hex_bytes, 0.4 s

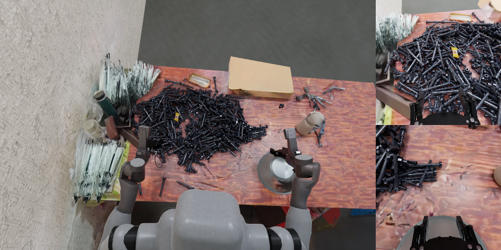R 456 1150 434, -6 81 59, 99 0 11, 56. L -185 1089 474, 16 58 80, 98 -3 -18, 70. Camera 1217, -1 89 45, 100 1 0

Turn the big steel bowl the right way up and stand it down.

6F37DA7428038017F9327800800800800800800000
